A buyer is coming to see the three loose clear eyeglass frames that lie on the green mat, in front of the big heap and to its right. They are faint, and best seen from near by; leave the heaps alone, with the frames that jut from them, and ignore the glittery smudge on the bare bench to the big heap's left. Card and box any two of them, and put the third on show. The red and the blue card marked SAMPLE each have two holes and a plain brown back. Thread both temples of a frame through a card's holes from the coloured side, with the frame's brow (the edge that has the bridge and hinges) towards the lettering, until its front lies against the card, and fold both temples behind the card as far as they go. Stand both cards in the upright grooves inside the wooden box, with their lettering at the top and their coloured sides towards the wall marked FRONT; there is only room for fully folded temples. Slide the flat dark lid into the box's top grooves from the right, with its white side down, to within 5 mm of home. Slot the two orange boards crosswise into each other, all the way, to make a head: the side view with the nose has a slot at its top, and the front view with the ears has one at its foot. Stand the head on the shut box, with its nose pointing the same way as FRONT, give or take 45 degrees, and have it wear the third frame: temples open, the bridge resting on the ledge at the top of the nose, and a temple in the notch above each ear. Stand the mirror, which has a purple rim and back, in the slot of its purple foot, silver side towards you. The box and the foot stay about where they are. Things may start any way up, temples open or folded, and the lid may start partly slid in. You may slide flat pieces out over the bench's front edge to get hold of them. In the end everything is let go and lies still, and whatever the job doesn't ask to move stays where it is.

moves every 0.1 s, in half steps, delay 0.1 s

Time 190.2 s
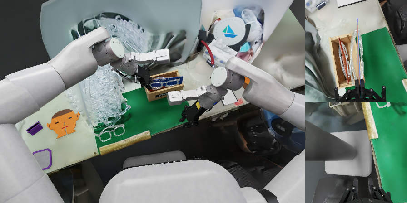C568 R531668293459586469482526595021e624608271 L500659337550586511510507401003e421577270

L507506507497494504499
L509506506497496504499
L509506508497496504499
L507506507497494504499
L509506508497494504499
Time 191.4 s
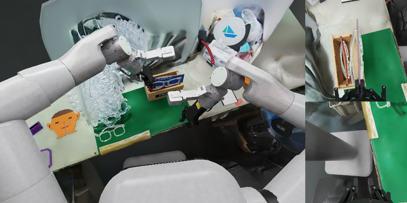C568 R531668293459586469482526595021e624608271 L502661339545588511517504402003e426578273

L507508505497494504499
L508508503
L507506505498496502499
L505506505497494504499
L507508505497494504499
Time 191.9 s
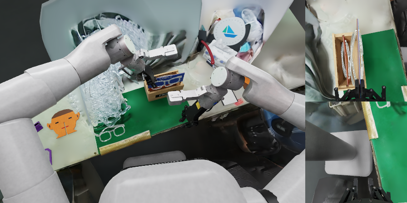C568 R531668293459586469482526595021e624608271 L503663340542590512522502403003e429578274

L507508505498496502499
L507508505498496502499
L505506505497496504499
L507506505497496504499
L507506505497494504499
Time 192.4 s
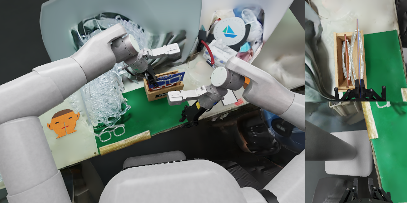C568 R531668293459586469482526595021e624608271 L505664342540591511526500404003e431579276

L504506503
hold
hold
hold
L494504497501500494499
L489508496502500490499
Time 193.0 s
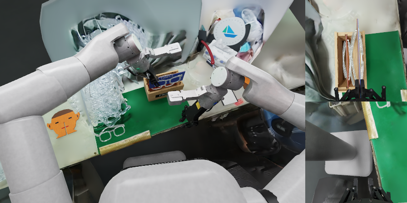C568 R531668293459586469482526595021e624608271 L505665342540591512528500404003e432580276

L483510493502500488499
L487506494502500490499
L493510495
L498512498
L500514498
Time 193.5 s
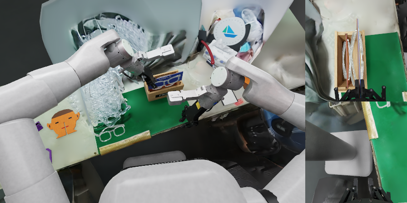C568 R531668293459586469482526595021e624608271 L503667341546588513528499404003e426582275

L498512500
L498508500
L498508500
L498510500
L498508500
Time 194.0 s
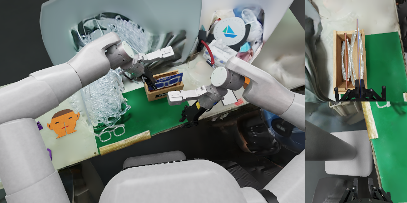C568 R531668293459586469482526595021e624608271 L503669341546588513528499404003e427583275

L496504499500500502499
L496502499499500504499
L498504500499500506499
L502502500499500508499
L502504502498500510499
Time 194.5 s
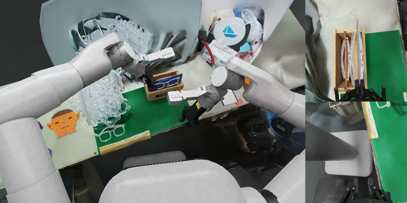C568 R531668293459586469482526595021e624608271 L503670341543590512528499404003e428583276

L504506503498500510499
L502510502499500508499
L502510500
L500510500
L500508500
